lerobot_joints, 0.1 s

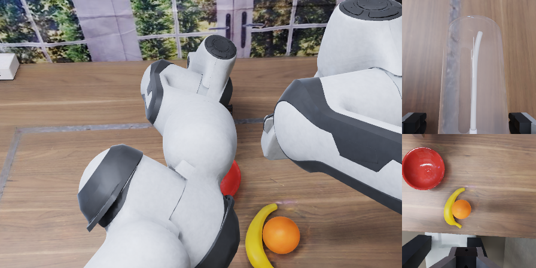R joints 4 -22 8 -145 3 121 53, 400 -163 315, -1 -2 -100, 4 -100 2, 0. L joints -37 70 32 -62 -16 138 -64, 779 35 53, 29 21 -93, 95 1 30, 76. Camera 2 52 869, 64 -3 -76, -5 -100 0
{"right_j1.pos": 4.3, "right_j2.pos": -22.4, "right_j3.pos": 7.8, "right_j4.pos": -144.7, "right_j5.pos": 2.6, "right_j6.pos": 121.3, "right_j7.pos": 52.9, "right_grip.pos": 0, "left_j1.pos": -37.4, "left_j2.pos": 69.9, "left_j3.pos": 32.0, "left_j4.pos": -62.1, "left_j5.pos": -16.5, "left_j6.pos": 137.6, "left_j7.pos": -64.0, "left_grip.pos": 97}

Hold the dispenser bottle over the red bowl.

{"right_j1.pos": 4.3, "right_j2.pos": -22.4, "right_j3.pos": 7.8, "right_j4.pos": -144.7, "right_j5.pos": 2.6, "right_j6.pos": 121.3, "right_j7.pos": 52.9, "right_grip.pos": 0, "left_j1.pos": -35.2, "left_j2.pos": 71.8, "left_j3.pos": 30.5, "left_j4.pos": -59.3, "left_j5.pos": -17.6, "left_j6.pos": 138.9, "left_j7.pos": -62.9, "left_grip.pos": 100}
